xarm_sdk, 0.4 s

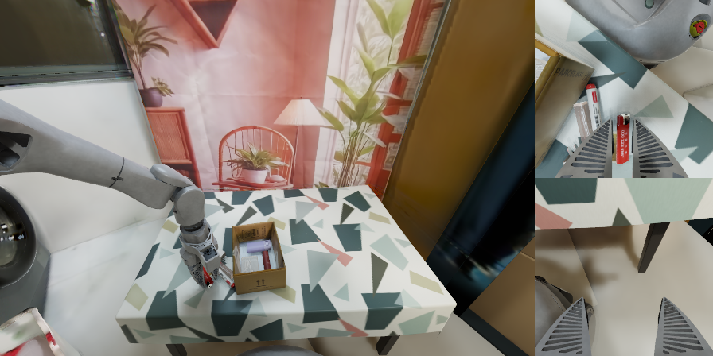R 242 -359 -182, 51 -1 -86, 0 -100 1, 119. L 451 227 20, 0 0 -100, -64 77 0, 32. Base. Camera 41 24 661, 85 2 -53, 1 -100 -1
right.set_servo_cartesian([241.6, -358.6, -181.9, 179.6, -30.6, 0.1])
right.set_gripper_position(843)
left.set_servo_cartesian([450.5, 227.0, 19.6, -180.0, -0.3, -140.0])
left.set_gripper_position(229)
base.move(0.0, 0.0, 0.0)

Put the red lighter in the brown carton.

right.set_servo_cartesian([241.6, -358.3, -181.9, 179.6, -30.6, 0.1])
left.set_servo_cartesian([451.5, 225.7, 19.8, -180.1, 0.0, -140.6])
left.set_gripper_position(54)
